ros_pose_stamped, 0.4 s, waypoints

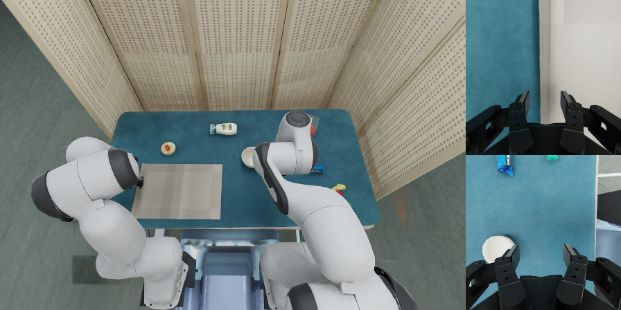R 363 -218 296, 7 -1 -100, -100 4 -7, 56. L 358 457 56, 0 1 -100, 1 -100 -1, 41. Camera -92 -49 1166, 50 2 -87, 3 -100 -1
right_pose: {position: {x: 0.3631, y: -0.2177, z: 0.2961}, orientation: {x: -0.693, y: 0.720, z: -0.027, w: 0.021}}
right_gripper: {position: 0.0557}
left_pose: {position: {x: 0.3576, y: 0.4575, z: 0.0556}, orientation: {x: -1.000, y: -0.007, z: 0.000, w: 0.003}}
left_gripper: {position: 0.0412}

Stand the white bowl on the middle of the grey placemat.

right_pose: {position: {x: 0.3964, y: -0.1844, z: 0.2545}, orientation: {x: -0.669, y: 0.742, z: -0.041, w: 0.035}}
right_gripper: {position: 0.0450}
left_pose: {position: {x: 0.3563, y: 0.4959, z: 0.0733}, orientation: {x: -1.000, y: -0.007, z: 0.002, w: -0.002}}
left_gripper: {position: 0.0445}
